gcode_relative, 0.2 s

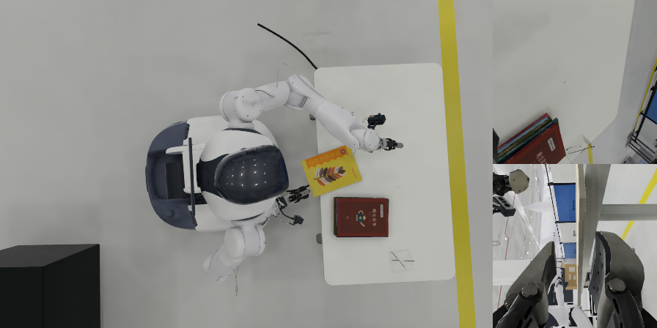R 291 -81 9, 93 37 -1, -1 -1 -100, 25. L 616 102 158, 67 -6 -74, 74 -6 67, 125. Camera 2 -28 2010, 1 4 -100, 100 -3 1

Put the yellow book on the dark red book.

T1 G91 G1 X18.7 Y8.6 Z-0.9 A0.1 B-0.4 C0.1 S24.1
T2 G91 G1 X0.0 Y0.0 Z0.0 A0.0 B0.0 C0.0 S125.6
